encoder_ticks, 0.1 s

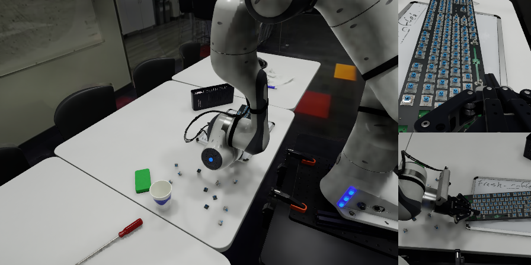R joints 12 45 -7 -135 -82 121 -9, 371 -162 69, 1 -89 -46, -99 -5 9, 2. Camera 154 567 689, 41 -68 -60, -87 -50 -2
2187,2558,1970,516,1114,3429,1950,2

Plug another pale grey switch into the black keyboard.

2189,2561,1965,515,1099,3435,1964,0
